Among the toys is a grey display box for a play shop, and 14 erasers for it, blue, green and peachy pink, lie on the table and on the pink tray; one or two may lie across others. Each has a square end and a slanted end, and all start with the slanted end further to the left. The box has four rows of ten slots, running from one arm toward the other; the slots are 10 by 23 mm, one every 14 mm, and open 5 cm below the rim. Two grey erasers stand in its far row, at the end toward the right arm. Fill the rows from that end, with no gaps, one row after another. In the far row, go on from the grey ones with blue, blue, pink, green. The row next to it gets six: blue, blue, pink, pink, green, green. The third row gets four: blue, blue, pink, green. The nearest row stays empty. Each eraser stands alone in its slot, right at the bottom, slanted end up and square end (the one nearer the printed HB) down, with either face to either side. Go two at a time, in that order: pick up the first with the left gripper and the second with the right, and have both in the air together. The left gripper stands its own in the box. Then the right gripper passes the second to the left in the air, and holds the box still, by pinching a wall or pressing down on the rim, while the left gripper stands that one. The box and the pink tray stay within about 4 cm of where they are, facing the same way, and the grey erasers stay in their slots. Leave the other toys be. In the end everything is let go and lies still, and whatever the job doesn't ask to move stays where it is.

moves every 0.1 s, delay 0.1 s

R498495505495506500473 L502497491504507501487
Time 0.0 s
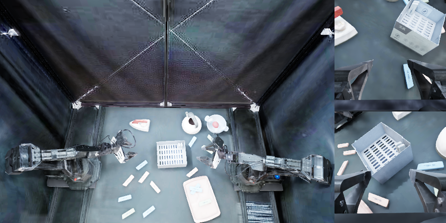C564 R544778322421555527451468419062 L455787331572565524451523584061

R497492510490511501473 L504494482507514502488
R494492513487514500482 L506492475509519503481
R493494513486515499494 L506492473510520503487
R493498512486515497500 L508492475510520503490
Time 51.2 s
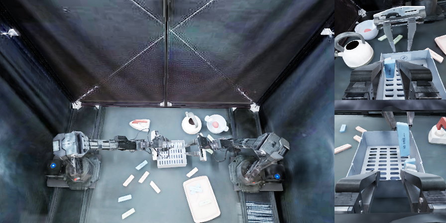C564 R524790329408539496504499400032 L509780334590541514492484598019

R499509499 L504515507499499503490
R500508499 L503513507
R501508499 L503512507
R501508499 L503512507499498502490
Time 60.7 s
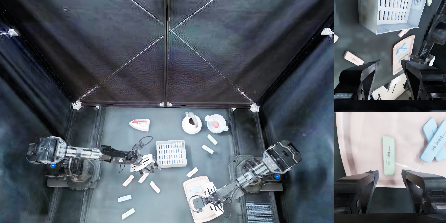C564 R556804264492600495528498404036 L487780299568572488427565478038

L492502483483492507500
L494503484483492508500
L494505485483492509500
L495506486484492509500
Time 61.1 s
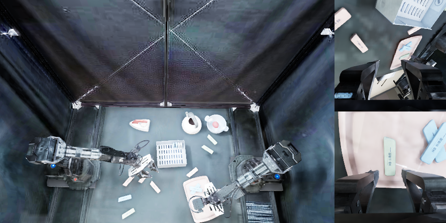C564 R556804263492600495529498404036 L484781295563575480426551456038

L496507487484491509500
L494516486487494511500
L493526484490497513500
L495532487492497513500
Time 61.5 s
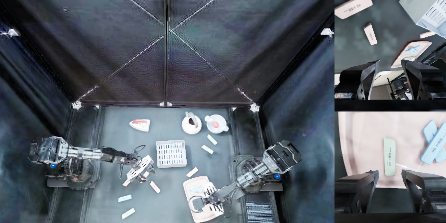C564 R556804263492600495529498404036 L482786290556578473426532441038

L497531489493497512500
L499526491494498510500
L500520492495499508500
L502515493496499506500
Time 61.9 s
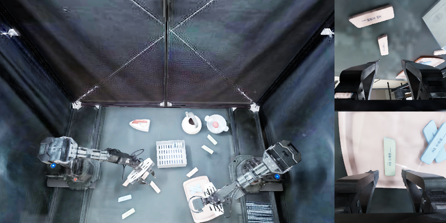C564 R556804263492600495529498404036 L479797288546583469426517435038

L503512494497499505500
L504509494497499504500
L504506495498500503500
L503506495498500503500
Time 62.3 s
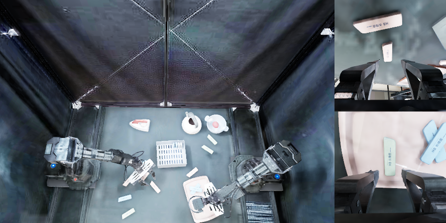C564 R556804263492600495529498404036 L479801288541585467427510433038

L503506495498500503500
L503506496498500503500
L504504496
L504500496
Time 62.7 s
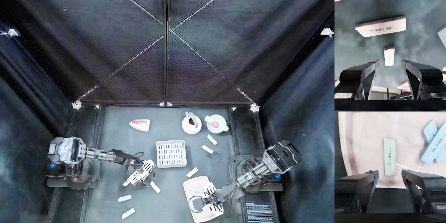C564 R556804263492600495529498404036 L479804287538586467427506432038

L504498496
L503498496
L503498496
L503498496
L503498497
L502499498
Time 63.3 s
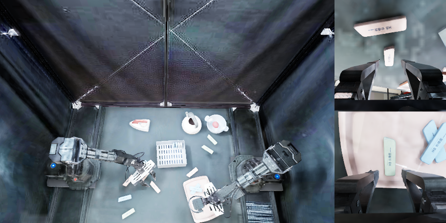C564 R556804263492600495529498404036 L479804287538586466427505432038

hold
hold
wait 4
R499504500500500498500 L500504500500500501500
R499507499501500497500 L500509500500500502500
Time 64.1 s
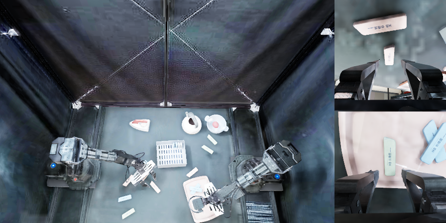C564 R556804263492600495529498404036 L480805286538586466427505432038

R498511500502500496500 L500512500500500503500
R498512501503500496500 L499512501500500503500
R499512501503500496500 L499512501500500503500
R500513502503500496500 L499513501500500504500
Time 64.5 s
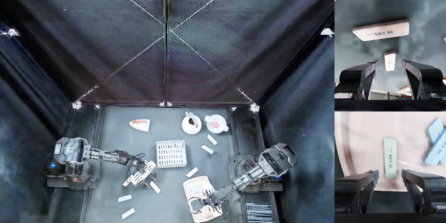C564 R556807263497600498529499404036 L479809286535587465427502432038

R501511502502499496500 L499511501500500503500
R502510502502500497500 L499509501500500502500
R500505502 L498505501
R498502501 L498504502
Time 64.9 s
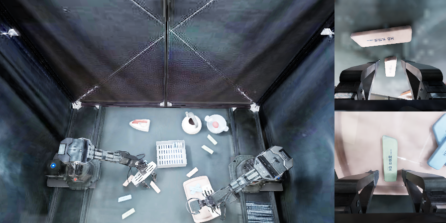C564 R556811263501600500529500404036 L479811286532588465427500432038

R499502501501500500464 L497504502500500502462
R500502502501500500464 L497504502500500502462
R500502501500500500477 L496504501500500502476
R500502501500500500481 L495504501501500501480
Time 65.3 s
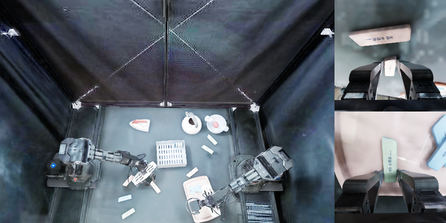C564 R556811263501600501529500404020 L480811286532588465427499432020

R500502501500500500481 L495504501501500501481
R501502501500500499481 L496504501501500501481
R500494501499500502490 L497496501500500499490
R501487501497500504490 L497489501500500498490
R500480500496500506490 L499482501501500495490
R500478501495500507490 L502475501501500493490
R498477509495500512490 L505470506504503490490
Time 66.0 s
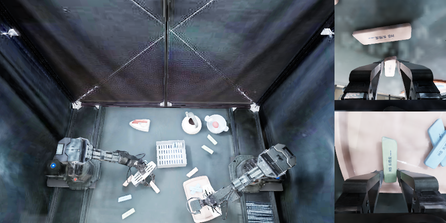C564 R555807263496600497529498404020 L479809286534588465426501432020

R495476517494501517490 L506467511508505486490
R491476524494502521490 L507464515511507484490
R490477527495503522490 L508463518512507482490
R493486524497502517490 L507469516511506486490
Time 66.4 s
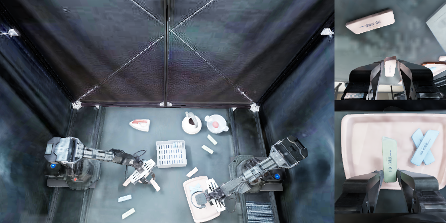C564 R553798267475596490528497404020 L481799289544585470423518439020

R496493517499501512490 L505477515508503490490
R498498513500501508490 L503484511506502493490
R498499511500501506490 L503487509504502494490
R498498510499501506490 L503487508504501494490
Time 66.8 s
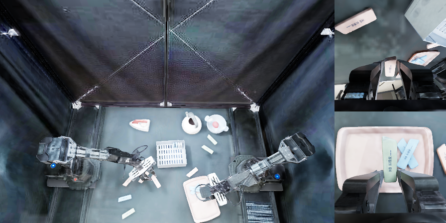C564 R551795272461591488528499404020 L482793292551582475422532445020

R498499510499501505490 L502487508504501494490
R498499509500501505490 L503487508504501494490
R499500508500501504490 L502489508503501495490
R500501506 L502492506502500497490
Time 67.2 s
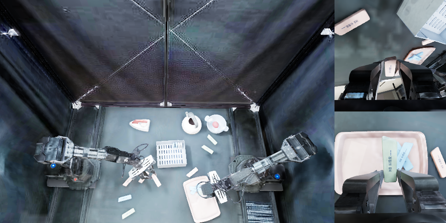C564 R550793274455588487527500404020 L483790294554581477423537449020

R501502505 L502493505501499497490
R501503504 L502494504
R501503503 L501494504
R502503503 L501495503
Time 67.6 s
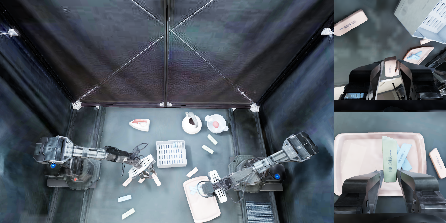C564 R550793275453587487527500404020 L483790294555580477423538449020

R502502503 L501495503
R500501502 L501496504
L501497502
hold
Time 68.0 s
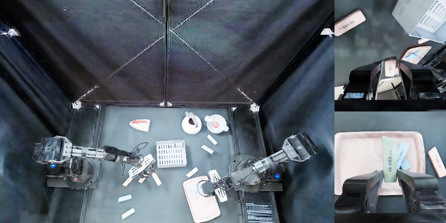C564 R550794276453588487526500404020 L483788295557579478424540449020

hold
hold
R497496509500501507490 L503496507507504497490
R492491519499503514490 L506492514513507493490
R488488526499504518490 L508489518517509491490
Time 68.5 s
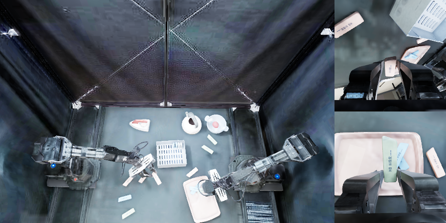C564 R550793277449585488526502404020 L484788297558579480424544452020

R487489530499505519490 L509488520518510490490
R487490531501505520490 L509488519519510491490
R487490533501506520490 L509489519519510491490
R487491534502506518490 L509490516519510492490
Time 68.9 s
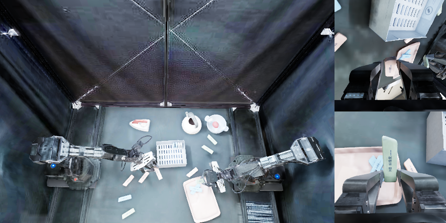C564 R545789288430571491519507402020 L487784303565575489425561474020

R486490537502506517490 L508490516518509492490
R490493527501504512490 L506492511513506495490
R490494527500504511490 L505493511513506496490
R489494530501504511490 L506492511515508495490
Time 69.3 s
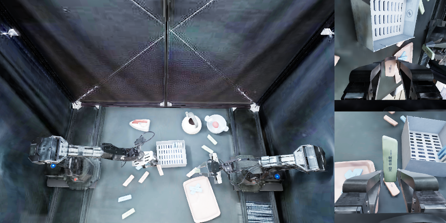C564 R541786300418557498510512401020 L489781308570572496428569492020

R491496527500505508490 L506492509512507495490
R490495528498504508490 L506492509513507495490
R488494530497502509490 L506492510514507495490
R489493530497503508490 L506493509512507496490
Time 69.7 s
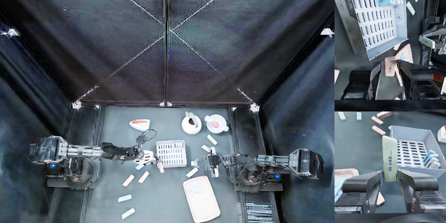C564 R537784310412547502504513401020 L491779311574568501433573511020

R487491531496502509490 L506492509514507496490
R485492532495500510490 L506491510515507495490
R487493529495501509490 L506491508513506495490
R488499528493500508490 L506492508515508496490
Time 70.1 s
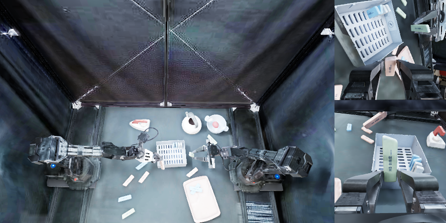C564 R534783322407538503500508400020 L492777314577564505438573529020

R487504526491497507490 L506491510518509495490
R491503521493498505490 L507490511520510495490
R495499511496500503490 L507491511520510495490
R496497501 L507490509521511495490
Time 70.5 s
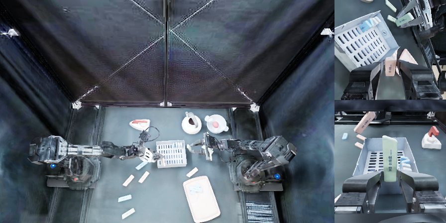C564 R531785330405532499501500400020 L494774318581558509446568550020

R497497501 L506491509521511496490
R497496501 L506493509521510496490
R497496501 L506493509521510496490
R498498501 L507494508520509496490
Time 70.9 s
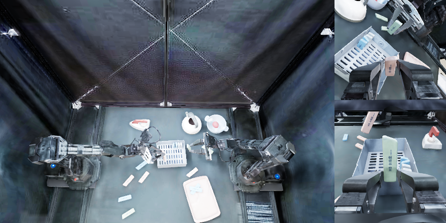C564 R531784330405531498501499400020 L496770321585551512458555572020

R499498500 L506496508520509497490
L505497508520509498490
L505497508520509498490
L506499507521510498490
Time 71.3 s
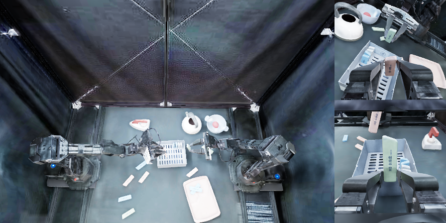C564 R531784330405531498501498400020 L498768324589544514469536588020

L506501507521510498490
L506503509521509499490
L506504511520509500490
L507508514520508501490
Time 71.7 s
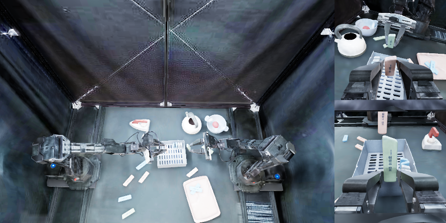C564 R531784330405531498501498400020 L499767327591538514480512597020

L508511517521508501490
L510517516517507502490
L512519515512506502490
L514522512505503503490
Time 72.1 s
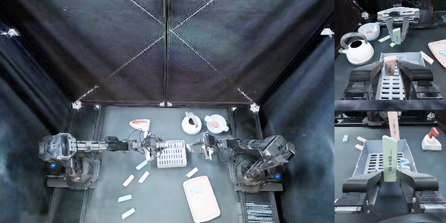C564 R531784330405531498501499400020 L501773332591539514490488599020

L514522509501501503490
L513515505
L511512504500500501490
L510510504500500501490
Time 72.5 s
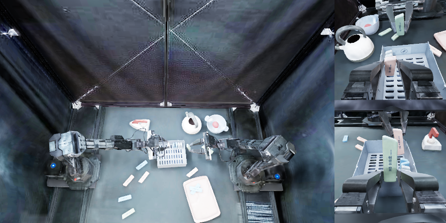C564 R530784330405531498501499400020 L503782335589543513492485599020

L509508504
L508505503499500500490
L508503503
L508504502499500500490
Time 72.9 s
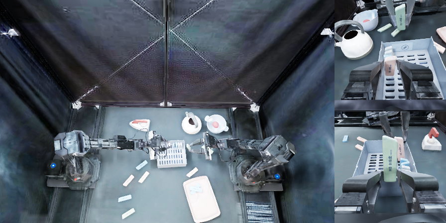C564 R530784330405531498502499400020 L505786336588545513493485599020

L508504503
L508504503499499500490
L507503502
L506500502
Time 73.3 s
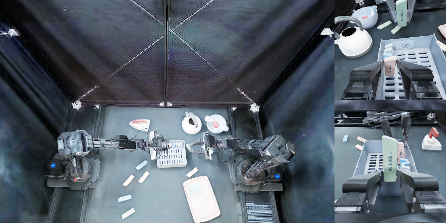C564 R530784330405531498502499400020 L505789336588547513493486599020

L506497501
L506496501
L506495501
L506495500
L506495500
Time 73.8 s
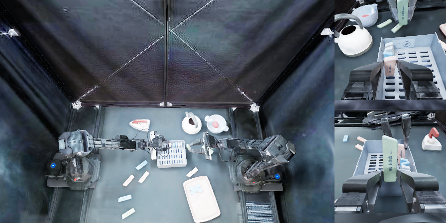C564 R530784330405531498502499400020 L506789337587547513492486599020

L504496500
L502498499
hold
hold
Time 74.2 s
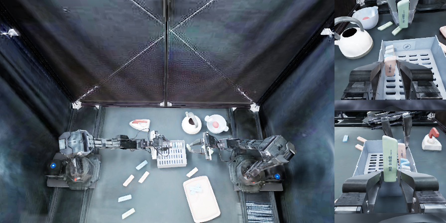C564 R530784330405531498502499400020 L507788337588546513492486599020

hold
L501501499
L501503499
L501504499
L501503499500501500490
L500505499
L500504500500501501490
